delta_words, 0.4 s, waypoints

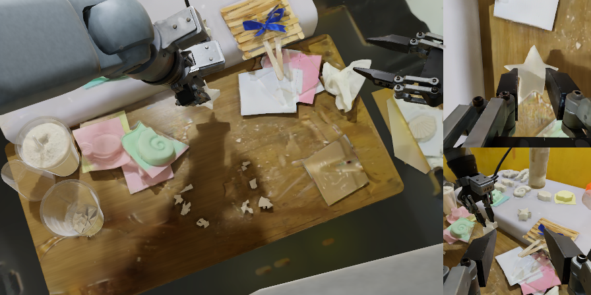R 204 662 337, -84 34 42, 44 0 90, 49. L -28 839 355, 35 93 12, 33 0 -94, 25. Camera 920, 0 96 29, 100 0 0

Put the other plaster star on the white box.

R right 0 tipaway 0 open 1 L left 51 up 19 away 74 cw 4 close 15
